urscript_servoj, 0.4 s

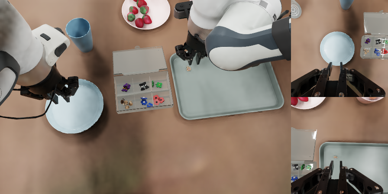R joints 31 31 10 -110 -11 140 45, 479 -125 73, 1 -4 -100, 3 -100 4, 21. L joints -19 -6 -17 -147 -1 142 -36, 364 271 161, 1 -1 -100, 2 -100 1, 27. Camera 110 74 750, 36 -4 -93, -13 -99 -1
servoj([0.5385, 0.5389, 0.1686, -1.9141, -0.1963, 2.4392, 0.7869]) # right
rq_move(194) # right
servoj([-0.3303, -0.0981, -0.2976, -2.5644, -0.0254, 2.4722, -0.6229]) # left
rq_move(177) # left

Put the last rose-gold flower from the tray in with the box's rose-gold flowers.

servoj([0.5329, 0.5424, 0.1763, -1.9099, -0.1539, 2.4548, 0.7607]) # right
rq_move(193) # right
rq_move(176) # left
